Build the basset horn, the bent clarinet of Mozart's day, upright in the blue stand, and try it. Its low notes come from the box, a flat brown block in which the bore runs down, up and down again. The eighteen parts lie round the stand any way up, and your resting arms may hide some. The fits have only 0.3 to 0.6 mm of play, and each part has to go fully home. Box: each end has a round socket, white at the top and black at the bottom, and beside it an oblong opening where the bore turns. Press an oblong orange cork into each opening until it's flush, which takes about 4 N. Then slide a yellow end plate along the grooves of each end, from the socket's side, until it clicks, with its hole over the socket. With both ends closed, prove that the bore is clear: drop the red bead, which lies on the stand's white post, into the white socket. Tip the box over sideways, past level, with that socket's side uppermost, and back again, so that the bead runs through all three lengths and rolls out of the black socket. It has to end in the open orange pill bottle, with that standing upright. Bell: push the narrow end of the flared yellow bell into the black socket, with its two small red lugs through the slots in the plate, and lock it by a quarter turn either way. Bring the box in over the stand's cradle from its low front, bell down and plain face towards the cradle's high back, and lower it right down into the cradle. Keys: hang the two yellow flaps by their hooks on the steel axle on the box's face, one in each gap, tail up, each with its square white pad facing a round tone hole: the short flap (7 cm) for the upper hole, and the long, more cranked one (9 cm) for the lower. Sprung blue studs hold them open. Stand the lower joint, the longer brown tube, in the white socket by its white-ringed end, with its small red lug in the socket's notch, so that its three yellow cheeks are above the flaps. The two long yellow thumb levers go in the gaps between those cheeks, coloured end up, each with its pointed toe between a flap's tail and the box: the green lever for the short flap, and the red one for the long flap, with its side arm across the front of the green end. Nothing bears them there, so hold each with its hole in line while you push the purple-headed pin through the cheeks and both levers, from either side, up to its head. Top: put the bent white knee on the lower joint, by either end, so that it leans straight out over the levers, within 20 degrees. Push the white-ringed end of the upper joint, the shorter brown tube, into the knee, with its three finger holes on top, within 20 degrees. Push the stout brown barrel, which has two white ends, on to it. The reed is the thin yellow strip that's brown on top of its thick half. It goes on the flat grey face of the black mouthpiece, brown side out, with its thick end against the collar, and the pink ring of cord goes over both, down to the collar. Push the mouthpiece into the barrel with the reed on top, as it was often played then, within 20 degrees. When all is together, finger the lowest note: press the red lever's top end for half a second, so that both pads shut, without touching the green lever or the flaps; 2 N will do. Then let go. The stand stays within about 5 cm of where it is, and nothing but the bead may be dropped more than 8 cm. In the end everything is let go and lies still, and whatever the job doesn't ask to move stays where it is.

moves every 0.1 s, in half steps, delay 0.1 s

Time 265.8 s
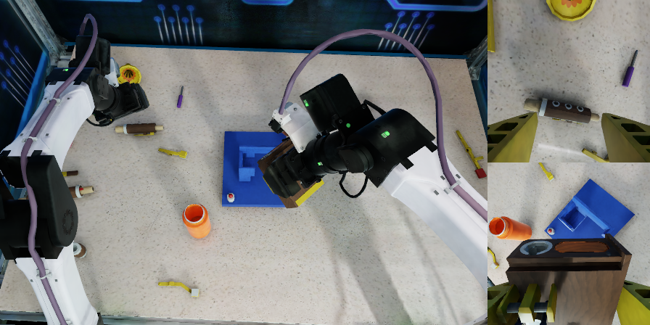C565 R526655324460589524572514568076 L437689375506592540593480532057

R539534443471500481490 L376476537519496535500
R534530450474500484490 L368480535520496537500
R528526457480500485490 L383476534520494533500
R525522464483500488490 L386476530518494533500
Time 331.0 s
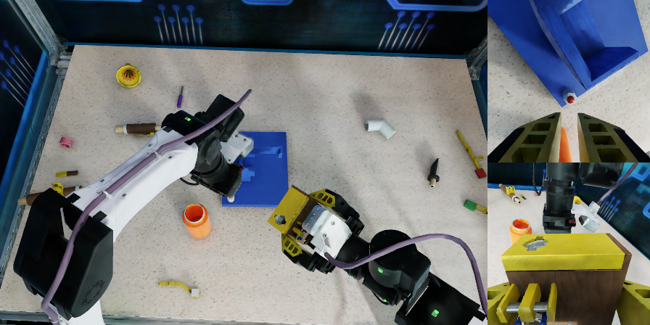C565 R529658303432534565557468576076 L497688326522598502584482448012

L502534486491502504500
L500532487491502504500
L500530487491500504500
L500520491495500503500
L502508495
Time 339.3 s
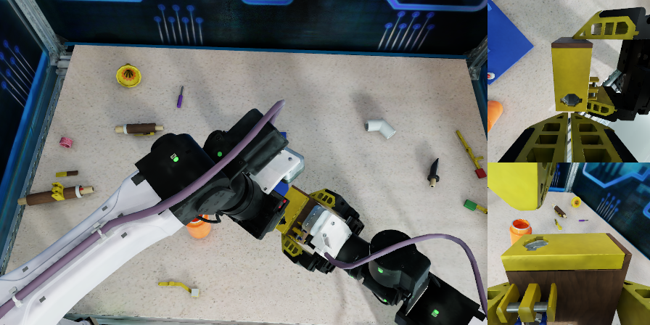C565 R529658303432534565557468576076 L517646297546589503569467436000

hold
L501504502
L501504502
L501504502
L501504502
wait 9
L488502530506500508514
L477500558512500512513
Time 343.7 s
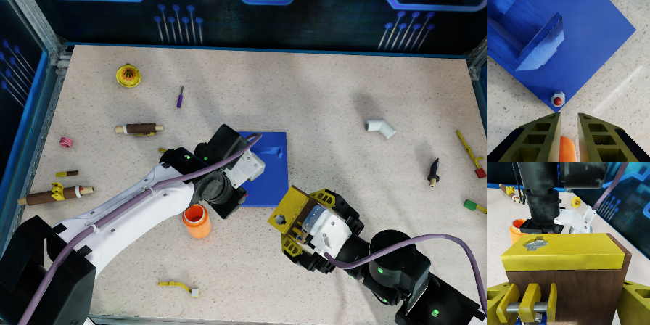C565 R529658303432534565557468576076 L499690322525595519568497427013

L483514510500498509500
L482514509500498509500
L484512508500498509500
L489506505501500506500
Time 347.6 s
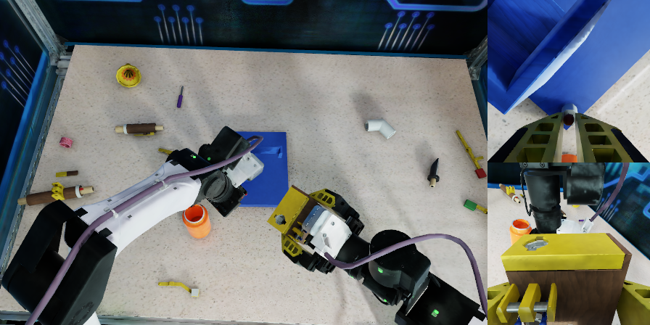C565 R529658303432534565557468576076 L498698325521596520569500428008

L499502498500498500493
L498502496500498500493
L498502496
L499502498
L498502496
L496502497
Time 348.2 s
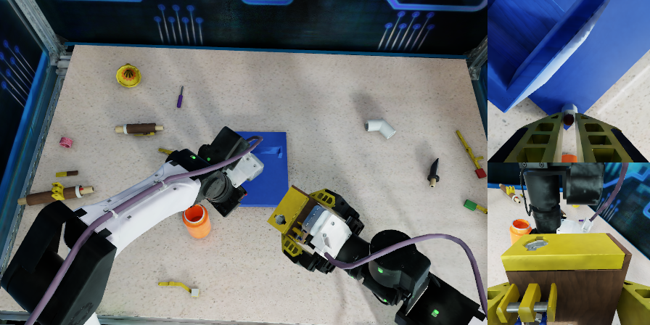C565 R529658303432534565557468576076 L498698325521596520569500428008

L496502497
L499502498
L499502498
L496502497
L499502498
L499502498
L498502496
L498502496
L499502498
R486504518504500503490 L499472498
R472508534505500506490 L499442498500500500493
R468506540508500507490 L499430498
R464498542512500512490 L477412502
R463486542518500518490 L453402505
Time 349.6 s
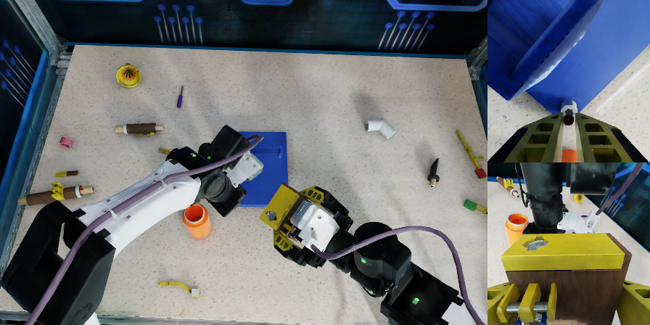C565 R526664306433537564556468577076 L498697325520596518569499428008

R459486549520500519490 L436394504503500496493
R471484536517500516490 L447408505
R477482531517500516490 L447414497503504496493
R477480531518500518490 L444420485503508496493
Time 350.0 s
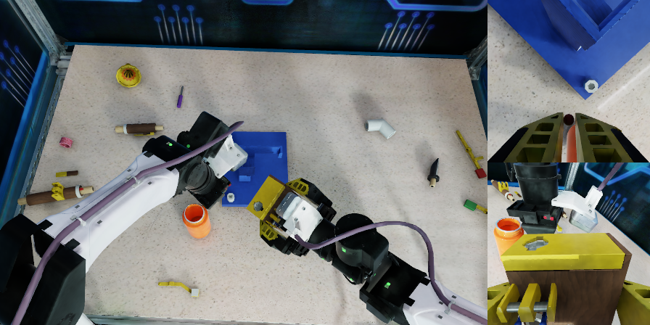C565 R520667312432532565557468575076 L489689326518596519572501430008

R474490534518500518490 L432414479502508495493
R479500530516500515490 L422414476502506495493
R484496526516500515490 L418422464500508496493
R486488522517500516490 L422432453496510495493
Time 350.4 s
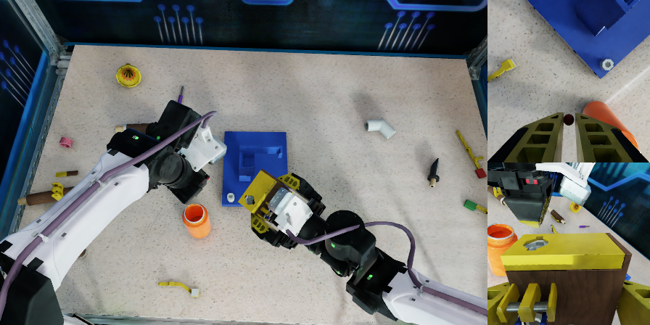C565 R516670316430527567559467574076 L478680326518596522572502431008

R493484517515500513490 L425436445496510495493
R499484512511500510490 L428436442497510495493
R503482507508500507490 L433436439497510495493
R504486505507500505490 L443422445503510492493
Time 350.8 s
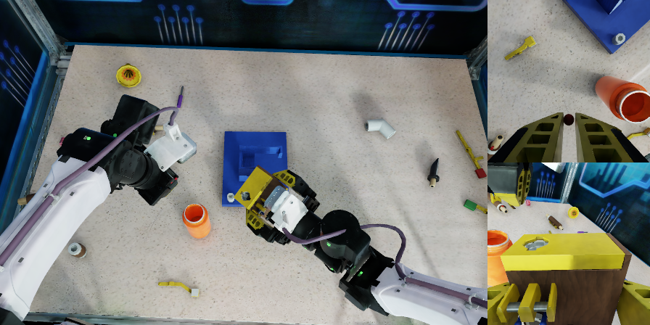C565 R514669318430521568560467573076 L465673322518596522572502431008

R505492502504500505490 L451412455505510491493
R505494502 L461402461508510489493
R505496502 L476384478516510488493
L488374488521510488493
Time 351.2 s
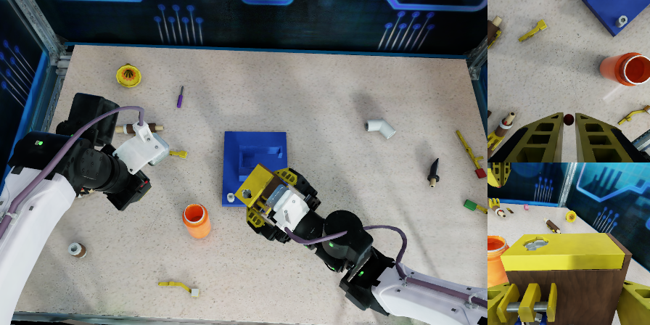C565 R515668318430518569561466572076 L456664319519595523573502431008

L495370494523510489493
R498504496 L500372496523508489493
R499506498 L503374496523508487493
R499506498 L505378497523506487493
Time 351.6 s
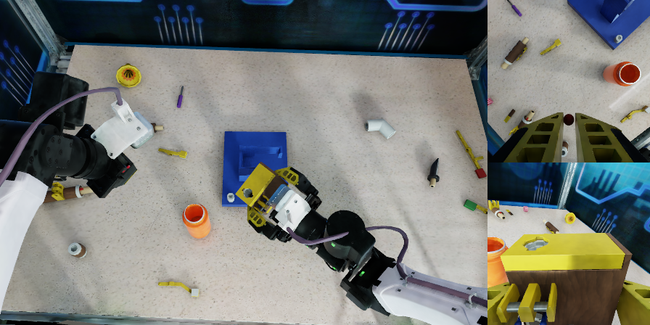C565 R515668319429517569561466572076 L454649321522592533572508431008

L511382499521506488493
L516390501519508489493
L520394504519508489493
L521396503518508487493
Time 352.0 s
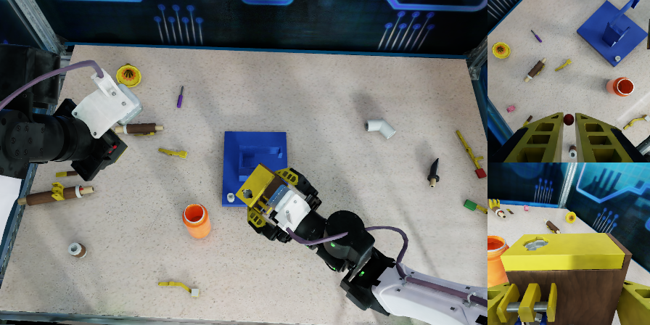C565 R515668318429517568561466572076 L454633325526586545572514432008

L525394501520506486493
L527392500522506485493
L530394499522506485493
L536394496521506483493
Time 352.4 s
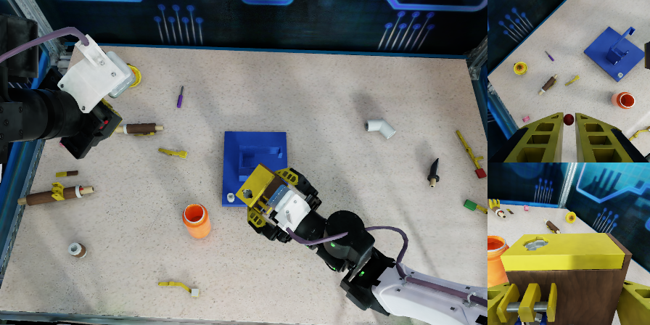C565 R515668318429517568561466572076 L456619330529579554572520433008

L539396494520506482493
L548400490518506478493
L557406486516508474493
L563412483514508473493
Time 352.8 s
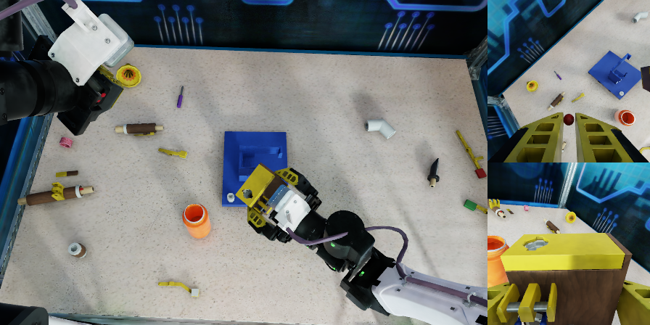C565 R515668318429517568561466572076 L461605333534570562572524434008

L575442481502508472493
L586472481491508473493
L587494478483508475493
L575516477479504479493
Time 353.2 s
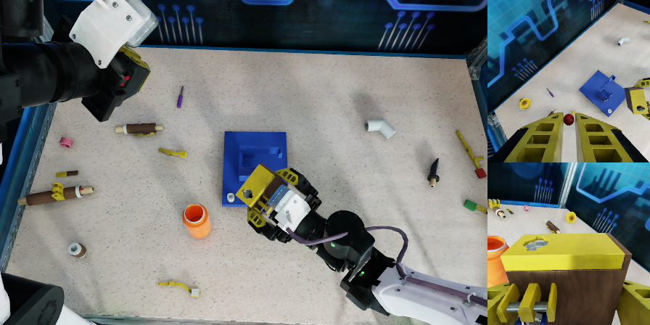C565 R515668318429517568561466572076 L474599334543566562571518431008

L564526476477500484493
L559536474476500487493
L552534475480498492493
L547538477481498493493
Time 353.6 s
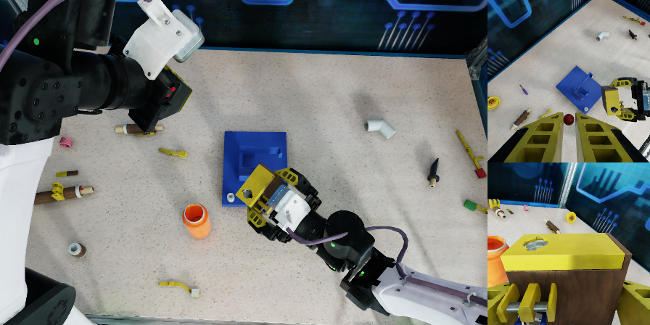C565 R515668318429517568561466572076 L485609331548574548569502428008

L542534476484496494493
L538532473487496495493
L534530468489496496493
L532526465492496497493
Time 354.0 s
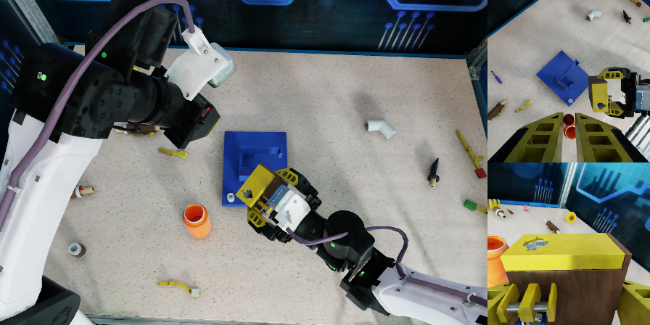C565 R515668318429517568561466572076 L493623328545583534569492428008

L527522460495496498493
L525520459495496498493
L523522460495494498493
L518526460493494499493
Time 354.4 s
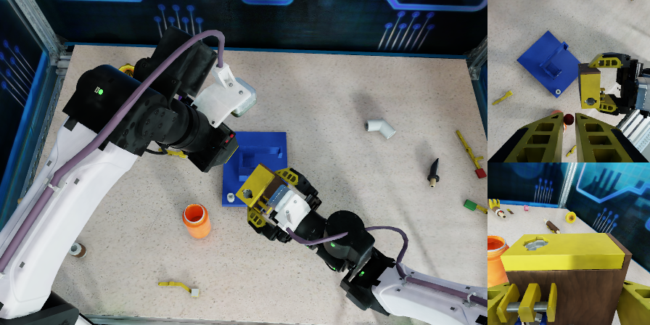C565 R515668318429517568561466572076 L499636322541588523569487429008

L518528458494494501493
L515526457496496500493
L510498471500496496493
L507492479504496494493
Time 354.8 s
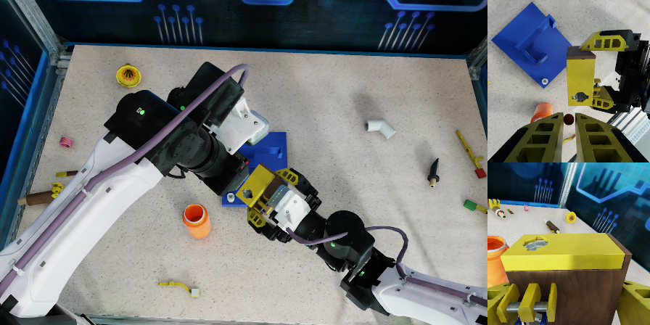C565 R515668318429517568561466572076 L502648315535593513570483431008

L507490483505494493493
L507500477503496496493
L507496479
L505482487506498495493
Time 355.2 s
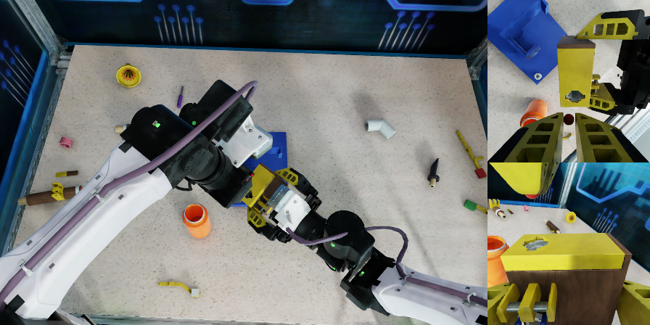C565 R515668318429517568561466572076 L503654312533594510571482432008

L504478494508498494493
L504476498509498491493
L505480497509498491493
L505480497509498491493
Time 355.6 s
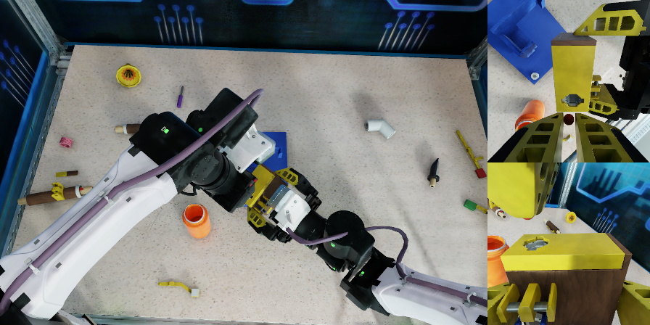C565 R515668318429517568561466572076 L504657312532594510572482433008

L508476498509498491493
L509474500509498491493
L506472499509498491493
L502470499510500493493
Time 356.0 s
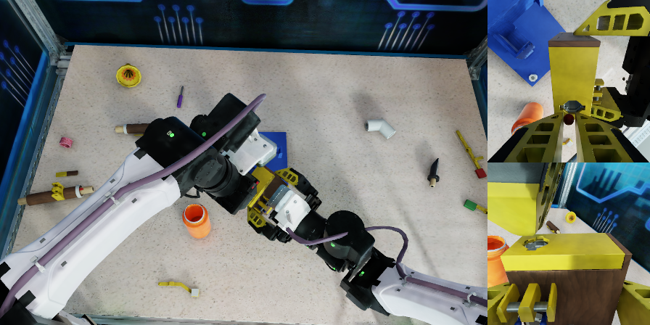C565 R515668318429517568561466572076 L505659312533594510572482433008

L501468497508500494493
L501464497508500494493
L500464496508500494493
L500466496508500494493
L500466496507500492493
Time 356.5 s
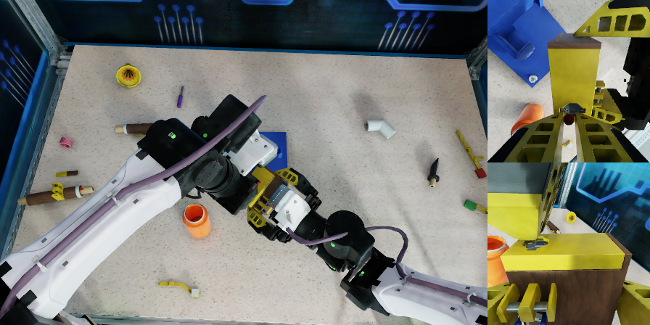C565 R515668318429517568561466572076 L505660312533594511572483433008

L499470498505498493493
L500482500
L501492502
L502496504
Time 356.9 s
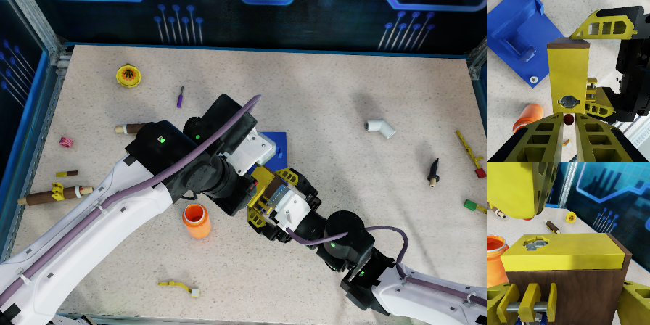C565 R515668318429517568561466572076 L505656311535593514572483432008

L502498504
L502496504
hold
hold
hold
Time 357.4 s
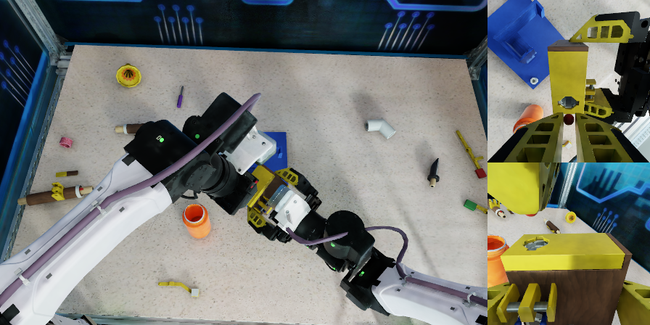C565 R515668318429517568561466572076 L505655312536592515572483433008

L498506501
L498506501
L500506500
L500506500
L503512501
L504516503
L506522504
L506524504
L509528505
L509534505
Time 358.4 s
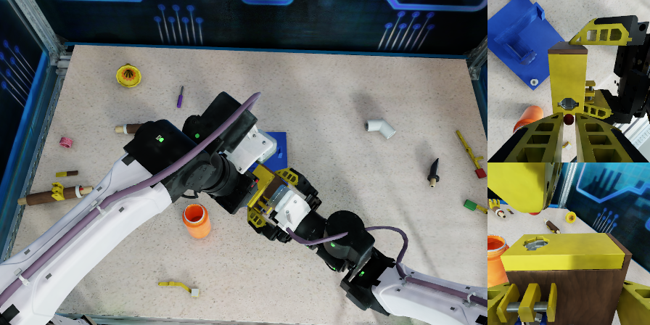C565 R515668318429517568561466572076 L506655312537592515572483433008

L507536501
L506536499
L505534497
L505532497
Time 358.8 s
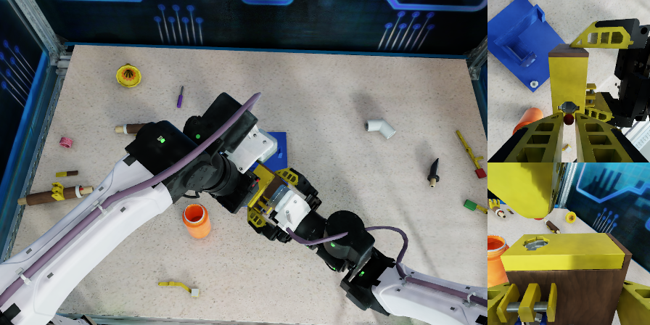C565 R515668318429517568561466572076 L506655313537591516572482433008

L505532497
L505530497
L504524498
L502514499
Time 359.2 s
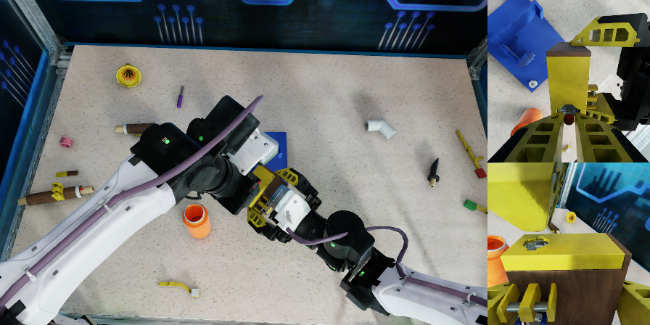C565 R515668318429517568561466572076 L507658312536592514572482433008

L502506499
hold
hold
hold
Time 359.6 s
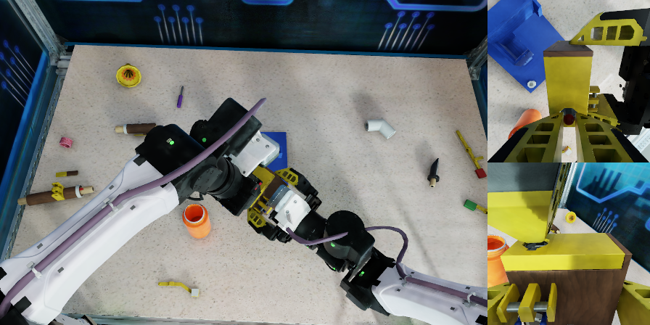C565 R515668318429517568561466572076 L507659312536592514572482433008

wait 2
L497500499500500500514
L500500500500500500514
L500500500500500500512
hold
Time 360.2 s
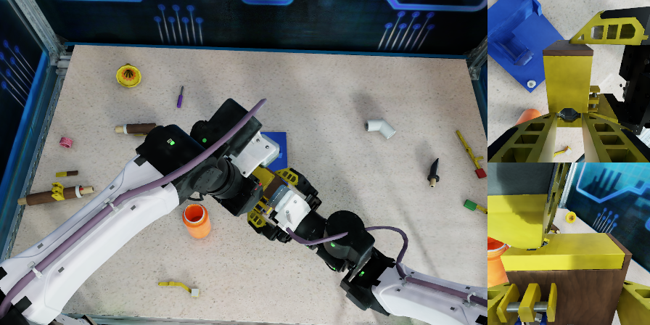C565 R515668318429517568561466572076 L507660312536592514572482433021

hold
hold
hold
hold
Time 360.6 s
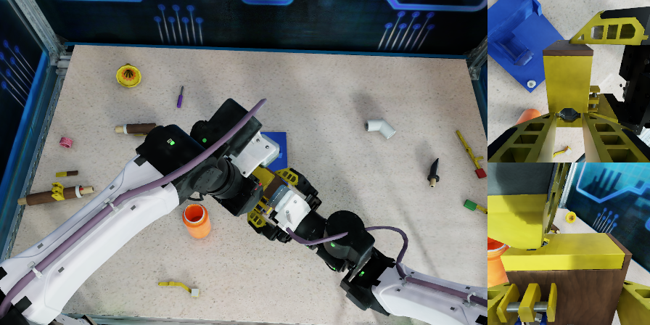C565 R515668318429517568561466572076 L507660312536592514572482433021

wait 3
R501490515489494505490 L481476493499498498500
R501482530476488509490 L463454487496498495500
R500480531476488509490 L459450484496498495500
R492462528474484515490 L441448469494494487500
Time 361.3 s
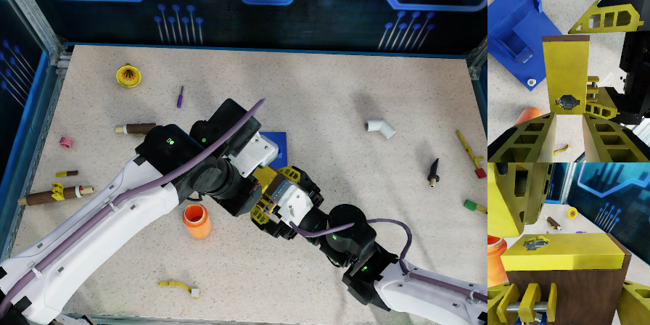C565 R517669321429521567561471574076 L506660312535593513573482434021

R485458519473480517490 L429446454494494478500
R485456516469480519490 L420454439490494474500
R488450521466480521490 L421472427486494471500
R485446520462480523490 L430488423483496470500
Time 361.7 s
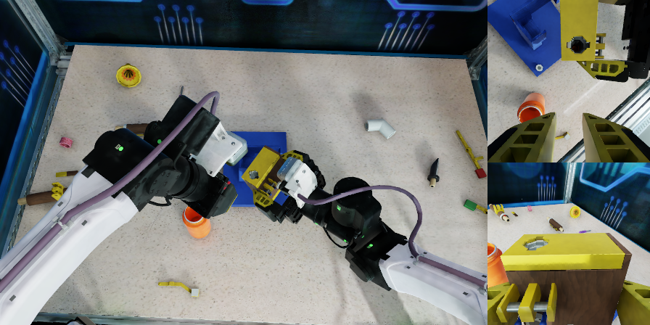C565 R517666326425525561559484579076 L495654308541590514576475440021

R484454512467480518490 L452494432486500476500
R484456512462480518490 L466492439489502477500
R482462513454478520490 L471492441491504476500
R478460519448478521490 L478496450492504479500
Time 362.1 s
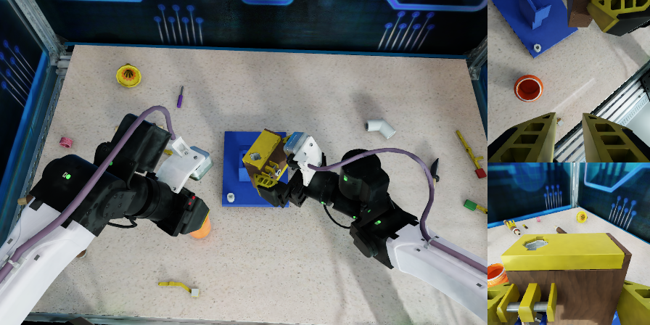C565 R516659331419526553555501584076 L486655301549586511576464447021

R475460521445480520490 L490490465497506484500
R468462517442478519490 L501486475499508489500
R465466515441478520490 L501488479498508492500
R460472515438478519490 L500490482499508494500
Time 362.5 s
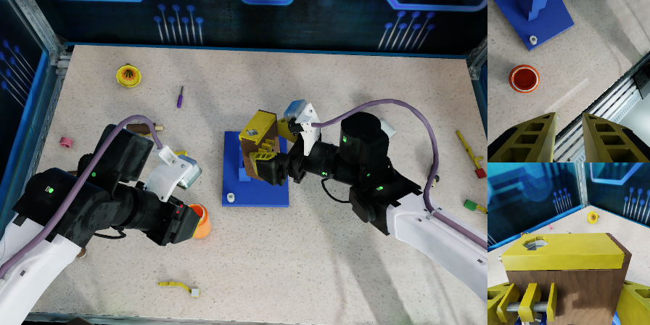C565 R513653337413528542548523584076 L484655298553584510575459448021

R456478515437480517490 L500490482499508494500
R446482513436480515490 L498490483499506494500
R437486512435478513490 L496494487
R431494509435478512490 L497498490
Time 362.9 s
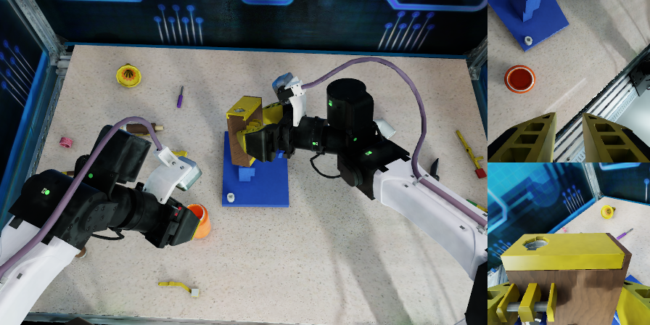C565 R506649343409529529540547578076 L484654296556583509572457446021

R429500505434480510490 L498502496
R427508491433478508490
R426510485433478508490
R431512480432478506490
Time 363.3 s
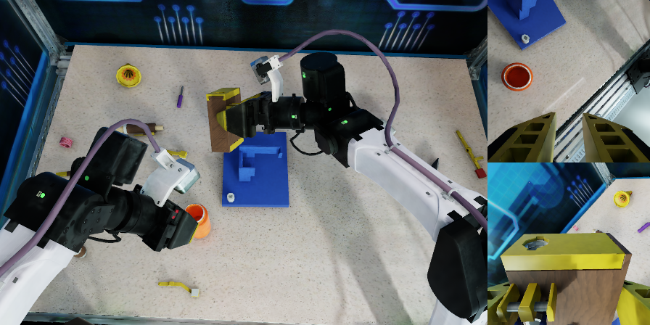C565 R496650349406530517534568566076 L484653295557582508571456445021

R436514478432480506490
R440516471431480504490
R443518465431480504490
R448520461432478502490
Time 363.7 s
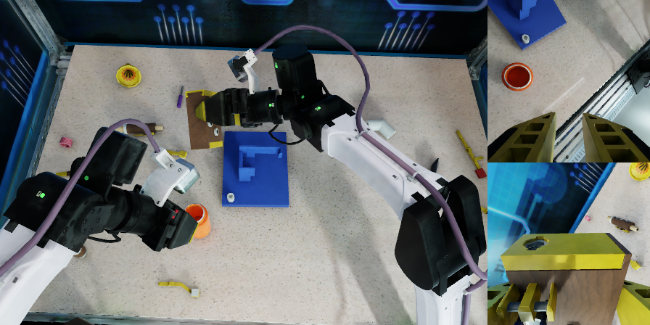C565 R486653350405530504528584547076 L483653295557582508571456446021

R451520455432478502490
R458520449431478500490
R462520445431478500490
R467518440430478498490
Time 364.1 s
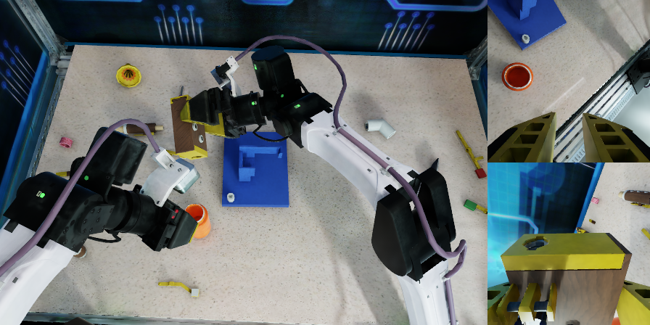C565 R479657347404528492525594525076 L483653295557582508571456446021

R471516436432478497490
R475516434432476497490
R477518433432476497490
R481524438438476496490
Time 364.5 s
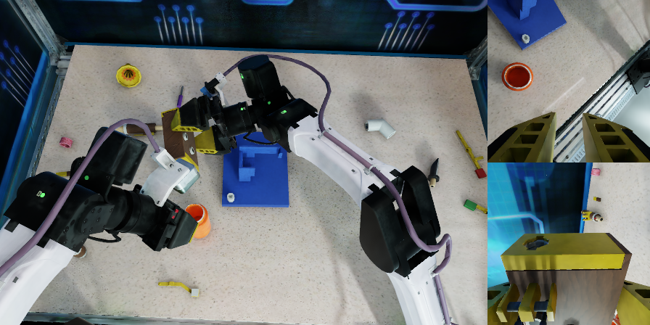C565 R474661341405525480526597500076 L483653295556582508571456446021

R485524445445478497490
R487524451455480499490
R493516461466484499490
R497520466473484500490
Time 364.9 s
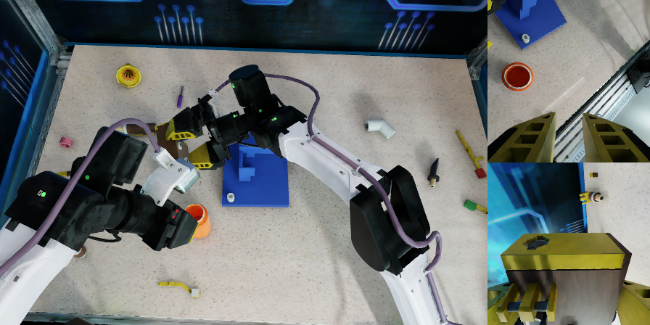C565 R472665337407522471528594482076 L484654295556582508572456446021

R500526471480486501490
R500532473482486500490
R500534473484488499490
R500534473484488499490
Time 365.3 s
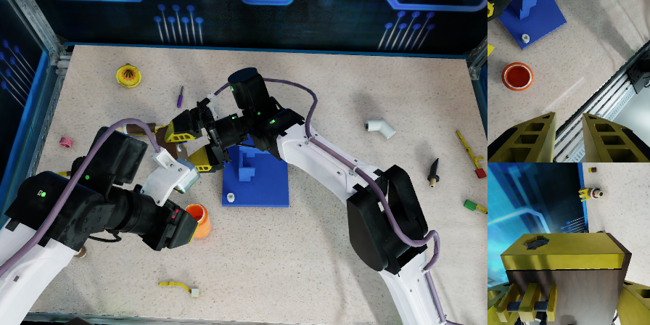C565 R472666336407520469528594479076 L484654295556582508572456446021

R500534473485488501490
R501530475485488501490
R501526475485488501490
R501520475485488501490
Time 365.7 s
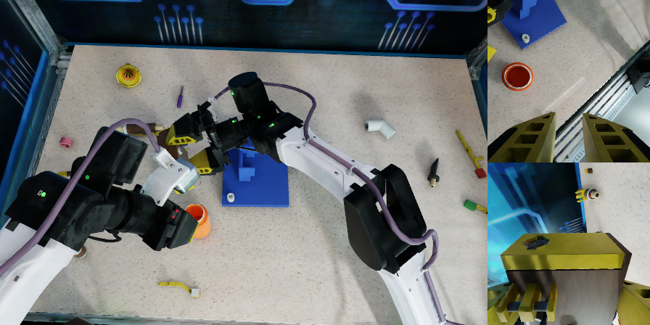C565 R472669336407520469527594479076 L484654295556582508572456446021

R501516475485488501490
R501516475485488501490
R502516472484488499490
R501516475486488498490
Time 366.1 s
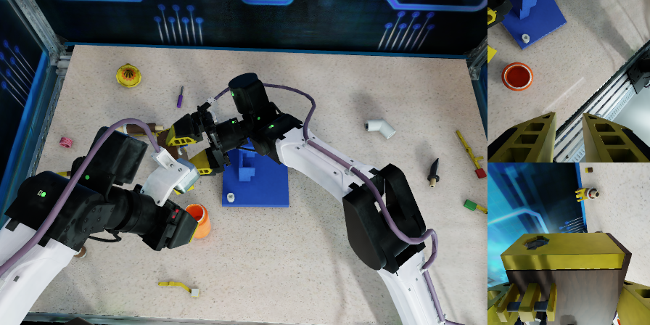C565 R472669335407519468527594478076 L484654295556582508572456446021

R499512480490490498490
R500506487493494499490
R502498495
R502492499
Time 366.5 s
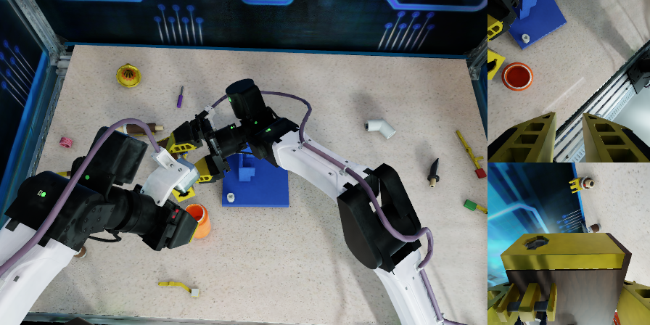C565 R471672333409518463528592474076 L484654295556582508572456446021

R503492501
R504492503
R502492504
R502492504
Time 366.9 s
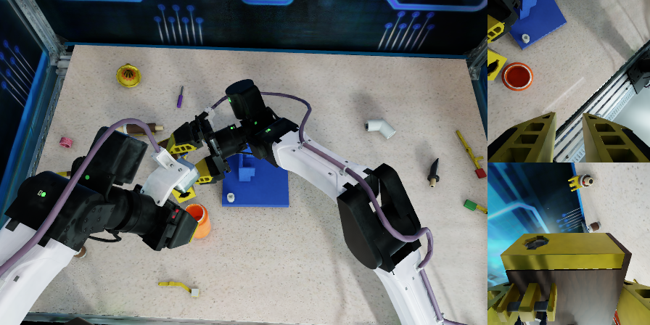C565 R472672332409518463529592473076 L484654295556582508572456446021

R502490504
R500490504
R500490504
R500492504
R502492504511500504490
R504494505516500506490
R503494496524498508490
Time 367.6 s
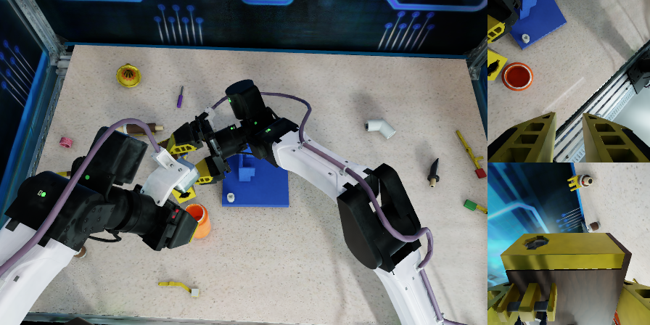C565 R472672332409518462529592474076 L484654295556582508572456446021

R500496491528496511490
R500494487529494510490
R505494487530496512490
R504488485530496512490
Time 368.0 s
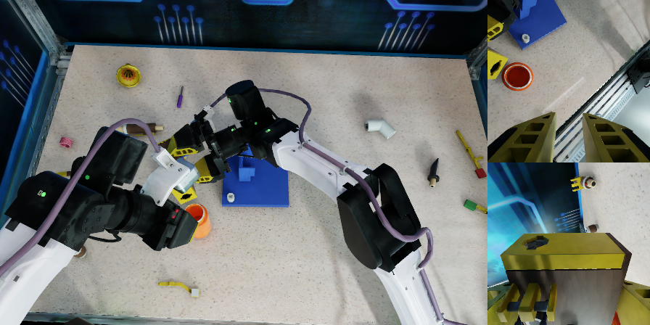C565 R472673332409518462525595484076 L484654295556582508572456446021

R504484485528496511490
R501468488531496514490
R498458487532496516490
R499454485534496515490
